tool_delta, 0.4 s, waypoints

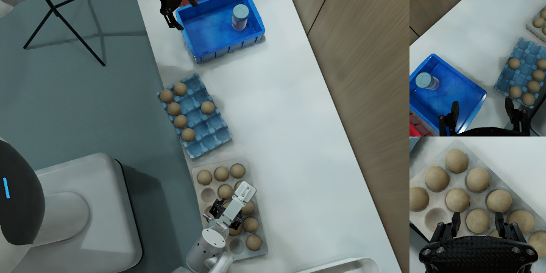R 70 1148 65, 28 87 42, 84 0 -55, 49. L -51 968 563, 57 77 -30, -48 0 -88, 71. Camera 1230, 0 97 23, 100 0 0

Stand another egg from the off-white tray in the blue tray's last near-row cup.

R483500529500500500501 L500500500
